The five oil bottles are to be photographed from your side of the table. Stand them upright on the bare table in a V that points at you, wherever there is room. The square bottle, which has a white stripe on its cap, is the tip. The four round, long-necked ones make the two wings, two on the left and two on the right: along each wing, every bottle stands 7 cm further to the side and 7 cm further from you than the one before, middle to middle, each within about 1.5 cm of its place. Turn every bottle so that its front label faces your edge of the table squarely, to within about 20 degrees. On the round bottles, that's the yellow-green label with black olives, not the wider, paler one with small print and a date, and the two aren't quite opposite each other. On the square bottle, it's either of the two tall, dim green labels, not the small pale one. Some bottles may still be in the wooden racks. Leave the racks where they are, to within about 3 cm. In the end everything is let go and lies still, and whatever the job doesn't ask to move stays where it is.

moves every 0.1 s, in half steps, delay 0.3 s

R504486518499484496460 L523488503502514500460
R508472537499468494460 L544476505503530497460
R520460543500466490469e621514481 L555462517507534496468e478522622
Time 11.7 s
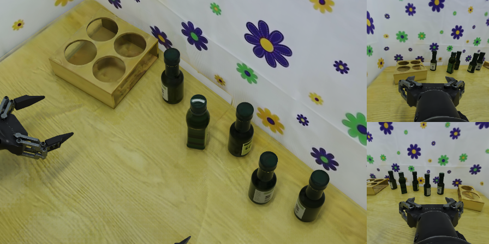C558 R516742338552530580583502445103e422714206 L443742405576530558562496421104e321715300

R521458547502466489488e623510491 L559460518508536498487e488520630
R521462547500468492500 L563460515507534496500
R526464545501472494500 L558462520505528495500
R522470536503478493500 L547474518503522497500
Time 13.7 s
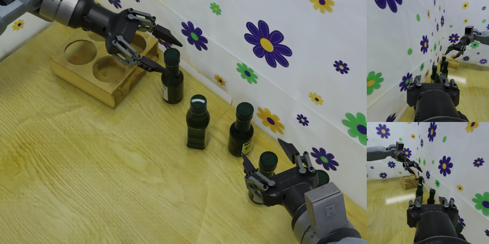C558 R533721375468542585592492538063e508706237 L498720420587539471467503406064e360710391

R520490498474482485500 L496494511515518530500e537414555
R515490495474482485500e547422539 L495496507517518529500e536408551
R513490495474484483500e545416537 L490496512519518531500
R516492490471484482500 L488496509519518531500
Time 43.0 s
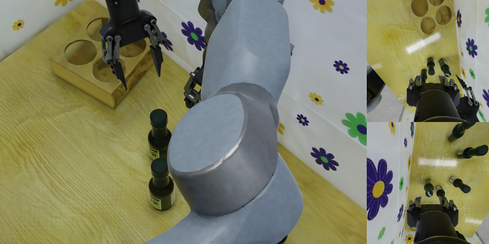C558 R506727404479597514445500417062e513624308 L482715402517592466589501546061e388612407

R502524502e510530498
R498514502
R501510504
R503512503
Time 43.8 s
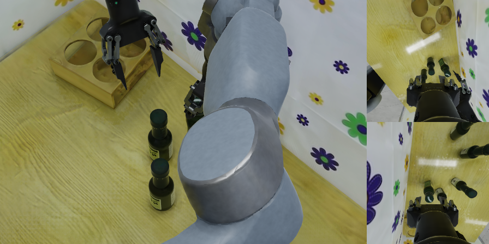C558 R506734404479597514445500417062e515630309 L482715402517592466589501546061e388612407

R498508502
hold
R502498502
R502498502
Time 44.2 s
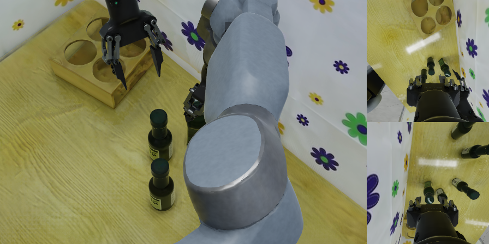C558 R506737404479597513445500416062e516633309 L482715402517592466589501546061e388612407

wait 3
R500500502500500500460
R500500500500500500460
R500500500500500500460
R500500500500500500468
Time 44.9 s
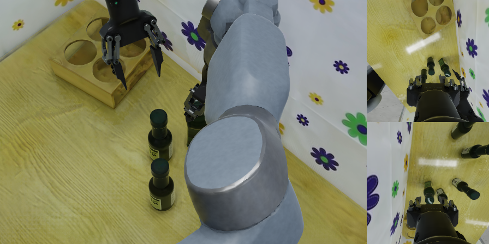C558 R507737404479597514445500417056e516633309 L482715402517592466589501546061e388612407

R500498500500500500471
R500498500500500500471
R500488500500492500471e503508497
R500476500500486500490e502504500
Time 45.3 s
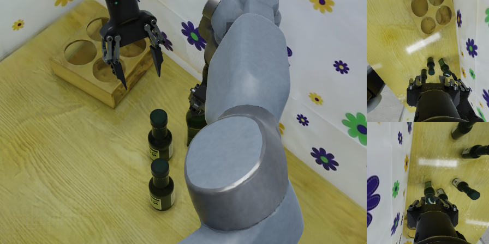C558 R507737404479597514445500417030e516634309 L482715402517592466589501546061e388612407

R498464502500476502490
R503460503500466502490
R506472507502480500490
R510488506
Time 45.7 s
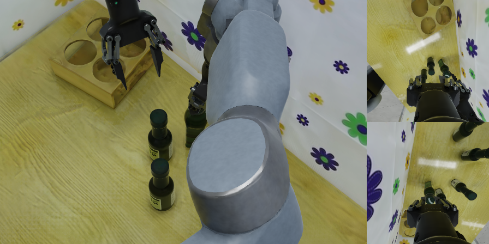C558 R506734403478597511452499412030e516634309 L482715402517592466589501546061e388612407

R504496501
R504498501
R504496501
R502496502
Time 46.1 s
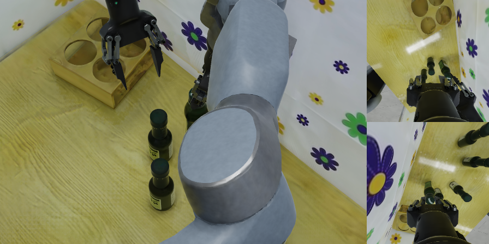C558 R506730404476597509463499407030e514633311 L482715402517592466589501546061e388612407

R502498502
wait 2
R501472494500490500490
R499446486500482500490
R499414478502480500490
R495398466502478500490
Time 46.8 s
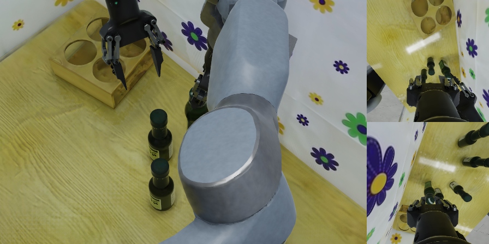C558 R506729404476597508464499407030e514632310 L482715402517592466589501546061e388612407

R492396453500478500490
R491402443500478500490
R489416424500476500490e506428435
R487426415500476500490e504426427
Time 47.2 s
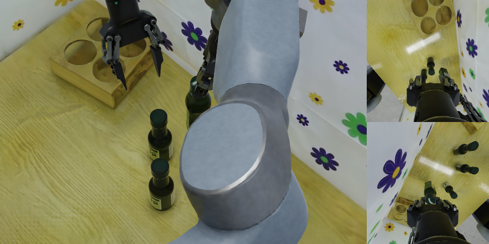C558 R506715399475597506476500403030e515625306 L482715402517592466589501546061e388612407

R489454414500480498490
R487478423498484500490
R486488425498486500490e498460443
R489492451498490500490e486458466
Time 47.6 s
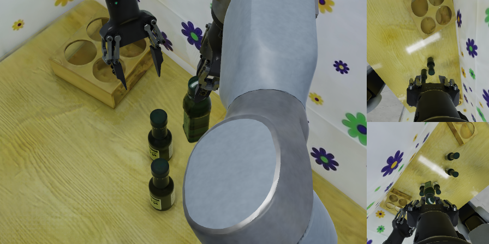C558 R505695383475597502494501400030e517610292 L482715402517592466589501546061e388612407

R487500452500490500490
R482514438500488500490
R479520425498484500490e497476449
R481514453498488500490e486470474
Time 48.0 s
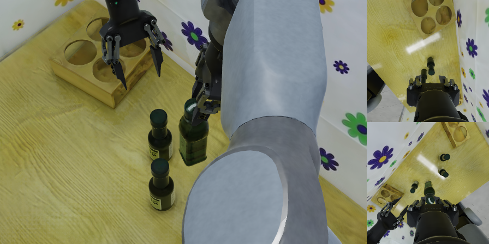C558 R503692370474597500502500400030e517603282 L482715402517592466589501546061e388612407

R481524461498490498490
R478542456500488500490
R471554445498486500490
R479536462498490500490e492488492
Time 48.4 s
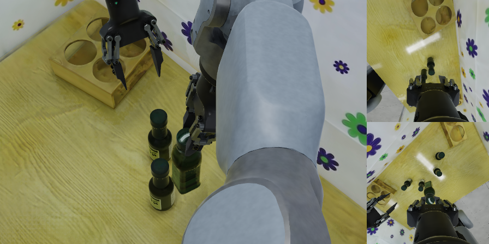C558 R501695360475597498510500400030e517599274 L482715402517592466589501546061e388612407

R478540474498490502490e491488506
R481554478498488500490
R477568470496484501490
R481548478498490500490
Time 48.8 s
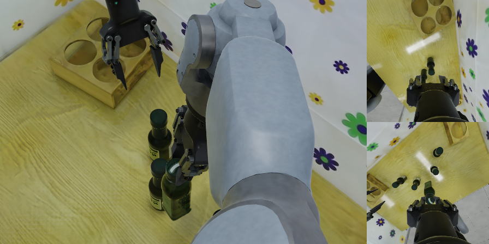C558 R497704352475597496518501402030e517599270 L482715402517592466589501546061e388612407

R482548485498490500490
R483562489500486500490
R480572484498484502490
R484562485497484503490
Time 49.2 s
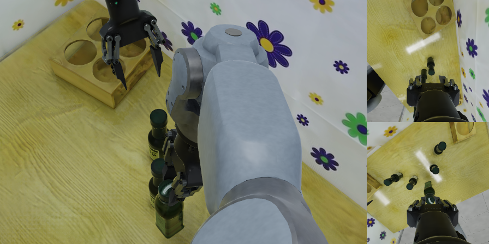C558 R494714348476597494526500403030e518600273 L482715402517592466589501546061e388612407

R490550492496486501490
R493540497498488500490
R496526499500492500490
R495522497500494500490
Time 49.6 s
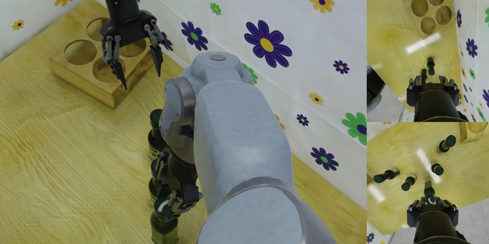C558 R492726346476597491536500407030e520605277 L482715402517592466589501546061e388612407

R495522497
R495522495498494500490
R497518497498494500490
R498514498
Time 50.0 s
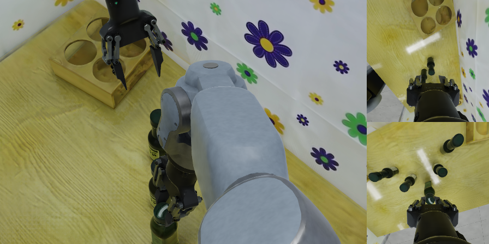C558 R491732346477597490541500409030e520607280 L482715402517592466589501546061e388612407

R498514498
R498516498e493496514
R498516498e491494516
R500508498
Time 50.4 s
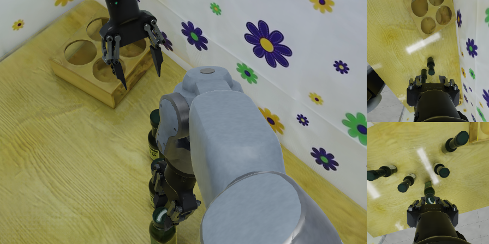C558 R491735346477597489543500410030e521609282 L482715402517592466589501546061e388612407

hold
hold
hold
R500500498500500500533
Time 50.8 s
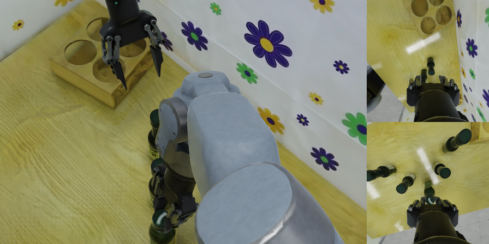C558 R491737346477597489544500410030e520608284 L482715402517592466589501546061e388612407

R500500498500500500533
R500476498500500500528
R500452498500500500510
R512426491
R522412479
R534422470
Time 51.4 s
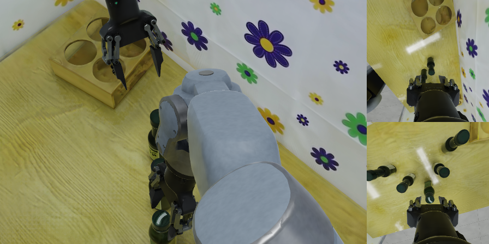C558 R491736346477597488543499410060e519608283 L482715402517592466589501546061e388612407

R537440465
R521472477e509504459
R507492492e509512484
hold
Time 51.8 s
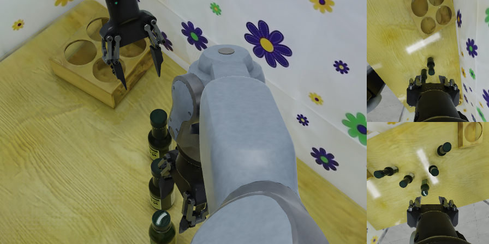C558 R496718341478597489544500410061e518600272 L482715402517592466589501546061e388612407

hold
hold
hold
hold
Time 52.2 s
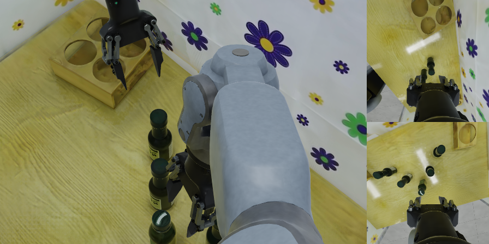C558 R498716339477597489543500410061e519601268 L482715402517592466589501546061e388612407

hold
hold
hold
hold
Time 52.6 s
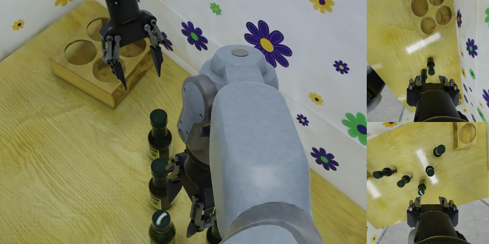C558 R498716339477597489543500410061e519601268 L482715402517592466589501546061e388612407

hold
hold
hold
hold
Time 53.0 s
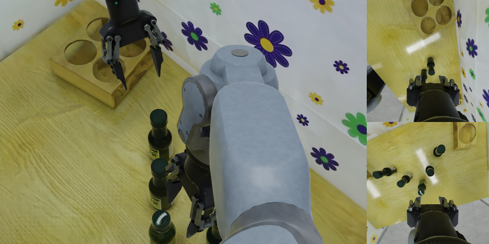C558 R498716339477597489543500410061e519601268 L482715402517592466589501546061e388612407

hold
hold
hold
hold
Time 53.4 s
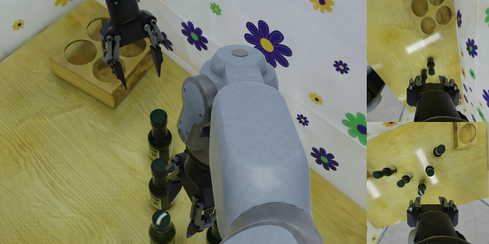C558 R498716339477597489543500410061e519601268 L482715402517592466589501546061e388612407

done
